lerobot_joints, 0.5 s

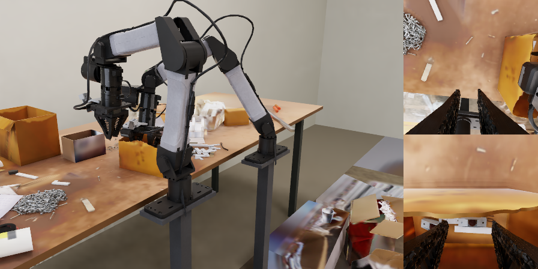R joints 44 121 94 -54 -12 -55, 284 100 55, -6 24 -97, 99 17 -2, 61. L joints 4 81 69 -74 -1 -6, 250 248 156, 8 2 -100, 16 -99 -1, 26. Camera -580 854 454, 60 -74 -29, -78 -63 0
{"right_j1.pos": 44.5, "right_j2.pos": 121.4, "right_j3.pos": 93.5, "right_j4.pos": -54.4, "right_j5.pos": -12.4, "right_j6.pos": -54.9, "right_grip.pos": 65, "left_j1.pos": 3.6, "left_j2.pos": 81.2, "left_j3.pos": 69.4, "left_j4.pos": -73.5, "left_j5.pos": -0.7, "left_j6.pos": -6.4, "left_grip.pos": 28}

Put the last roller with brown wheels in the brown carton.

{"right_j1.pos": 39.9, "right_j2.pos": 109.0, "right_j3.pos": 93.7, "right_j4.pos": -63.8, "right_j5.pos": -7.6, "right_j6.pos": -49.4, "right_grip.pos": 52, "left_j1.pos": 3.6, "left_j2.pos": 81.2, "left_j3.pos": 69.4, "left_j4.pos": -73.5, "left_j5.pos": -0.7, "left_j6.pos": -6.4, "left_grip.pos": 28}
